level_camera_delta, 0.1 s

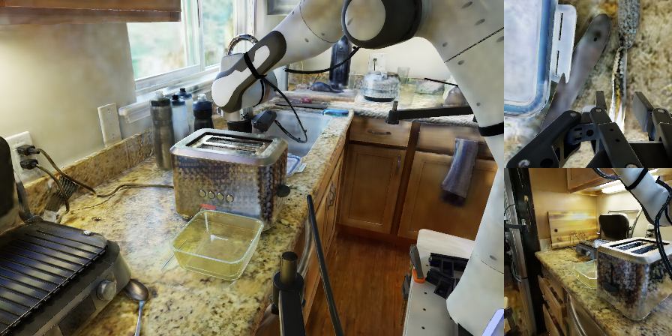R -26 442 965, 7 100 -2, -26 0 -96, 34. Camera 482, 0 41 91, 100 0 0

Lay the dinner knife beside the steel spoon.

R503512496499501503501
